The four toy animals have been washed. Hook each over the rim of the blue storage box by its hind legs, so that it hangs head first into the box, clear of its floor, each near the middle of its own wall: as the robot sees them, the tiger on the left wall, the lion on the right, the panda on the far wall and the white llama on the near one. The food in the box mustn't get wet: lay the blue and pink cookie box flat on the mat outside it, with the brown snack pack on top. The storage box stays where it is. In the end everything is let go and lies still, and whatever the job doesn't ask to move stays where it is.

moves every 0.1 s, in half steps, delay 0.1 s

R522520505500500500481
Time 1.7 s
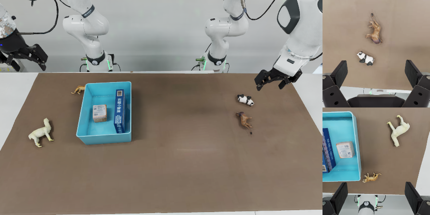C554 R389626381499600509400499494088e397578491 L616646381504599510400505494088e604579494

R544540507498500500481
R562558512496500500482
R576568516
R577568526
R575564530494502498500
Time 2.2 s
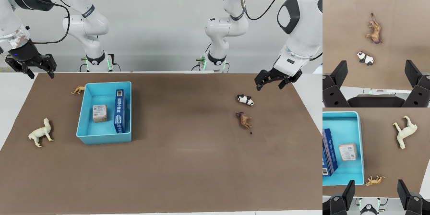C554 R397635380498600509400499492069e399577492 L616646381504599510400505494088e604579494

R575562532492502498500
R575560532492502498500
R575560534492502496500
R575562532492502496500
R575562532492504496500
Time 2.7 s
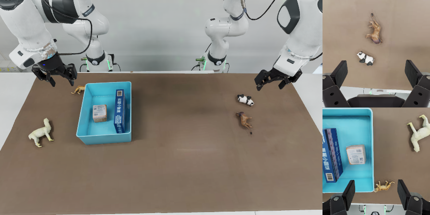C554 R410647383497600507400498491069e400577496 L616646381504599510400505494088e604579494

R575562530492504496500
R577562530492504496500
R577560530494502494500
R575560530494502494500
R575560528494504496500
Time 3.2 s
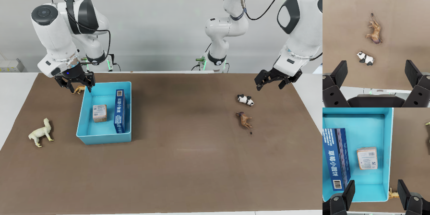C554 R422659385497600505400498491069e401576498 L616646381504599510400505494088e604579494

R573560526492504496500
R571556524494504496500
R553540521494504496500
R546534517496504494500
R542528513496504494500
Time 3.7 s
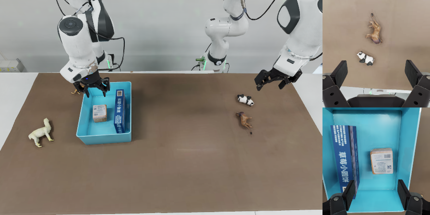C554 R435671389498600503400498491069e403576499 L616646381504599510400505494088e604579494

R540528511496504494500
R538526509496504496500
R536524507
R532520507
R528518505
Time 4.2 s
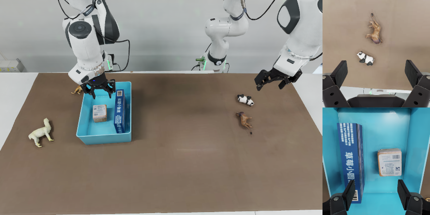C554 R440675390498600501400498491069e404576499 L616646381504599510400505494088e604579494

R526518505
R526516503
R526516503
R522512503
R518508502
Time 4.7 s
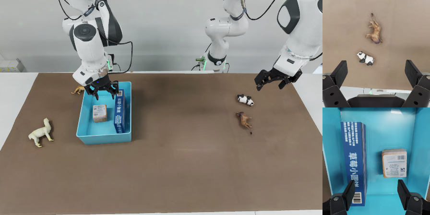C554 R443678391498600501400498491069e404576498 L616646381504599510400505494088e604579494

R514506502
R512504502
R510504502
R508502502
R504500502
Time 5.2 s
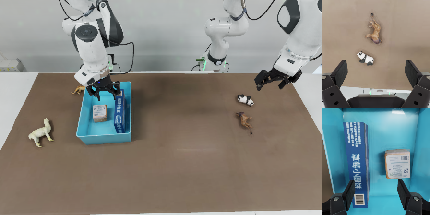C554 R444679391499600501400499492069e405577497 L616646381504599510400505494088e604579494

hold
hold
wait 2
R526508509
R554516515
R562520518
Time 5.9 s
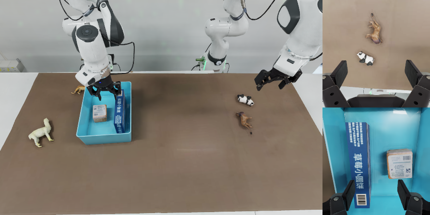C554 R446679392500600500400500493069e405577497 L616646381504599510400505494088e604579494

R552546513
R534564505500498500500
R518572498
R506570494
R502560494
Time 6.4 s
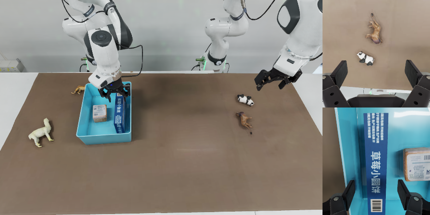C554 R455687395501600500400501492069e407577495 L616646381504599510400505494088e604579494

R500548494
R498538494
R498526494
R498522494
R498520494
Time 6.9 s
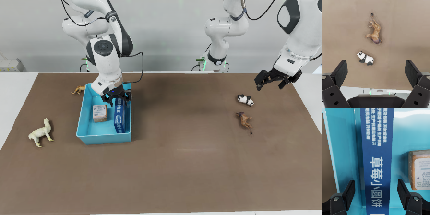C554 R455695395501600500400501493069e408578491 L616646381504599510400505494088e604579494

R498522494
R498524494
R498526494
R496520494
R496514494
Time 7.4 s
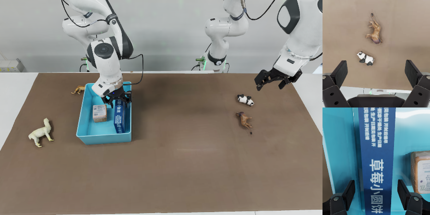C554 R455699395502600501400502493069e408578490 L616646381504599510400505494087e604579494

R496508494
R496504492
R496504492500498504460
R496504492500498504460
R496504492498498504460
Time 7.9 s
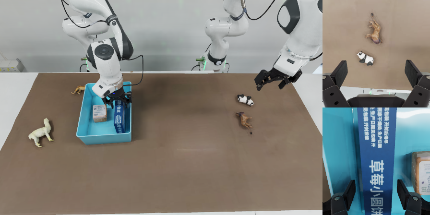C554 R455699395502600501400502493067e408578489 L616646381504599510400505494087e604579494

R498502492498498504460
R500500494500498502465
R500502494500498500466
R500500494500500500466
R500500494500500500466
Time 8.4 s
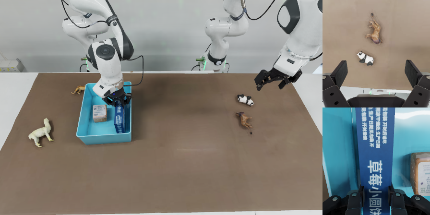C554 R455700395500600500400500492035e408579489 L616646381504599510400505494087e604579494

R500500496
hold
hold
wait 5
R498452500
R498404500
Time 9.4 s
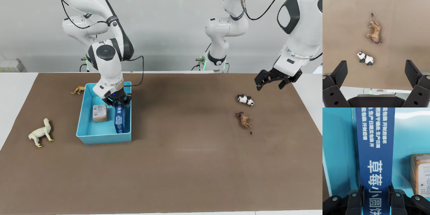C554 R455700394500600500400500492035e408579489 L616646381504599510400505494087e604579494

R498360502
R498326506
R496360514
R515376528490492510490
R535392539483484522490
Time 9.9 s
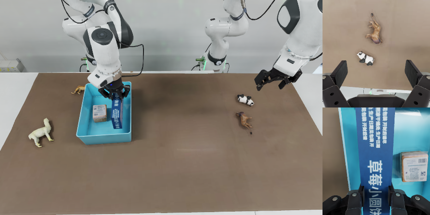C554 R455680391498600499400498492035e407577494 L616646381504599510400505494087e604579494

R561420552481480530490
R581442560479480531490
R579464558481484530490
R573476556483484530490
R571480550483486532490
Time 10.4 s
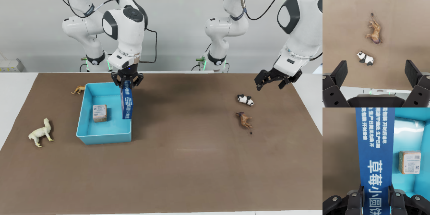C554 R468670398482597486404479482035e409577499 L616646381504599510400505494087e604579494

R569482542485486530490
R577486540485486530490
R581486540487486532490
R577486538487488532490
R581488538487488532490
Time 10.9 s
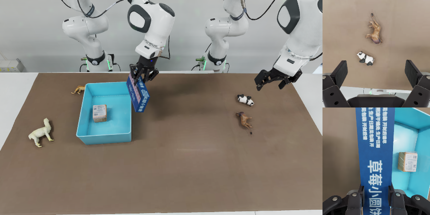C554 R481669406465590474412459477035e415578496 L616646381504599510400505494087e604579494

R583490538487488534490
R579492538489488532490
R573514534489488534490
R565534530489488536490
R555542525489490534490
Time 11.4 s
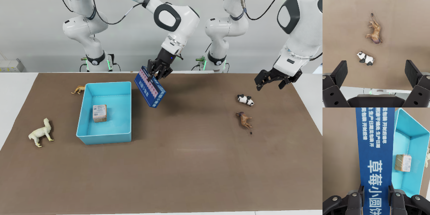C554 R495670412452580464423442474035e425583487 L616646381504599510400505494087e604579494

R545556521489492534490
R536562519489492536490
R528560515489492536490
R526562515489492536490
R524564515489492538490
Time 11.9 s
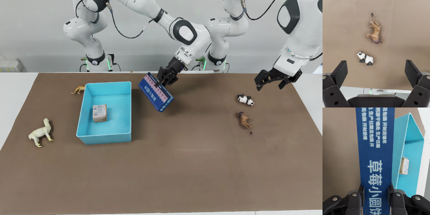C554 R503686416438564454441424474035e441595477 L616646381504599510400505494087e604579494

R524558515489492536490
R520552512491494536490
R516542510491494532490
R512530506491496528490
R510518504493496524490
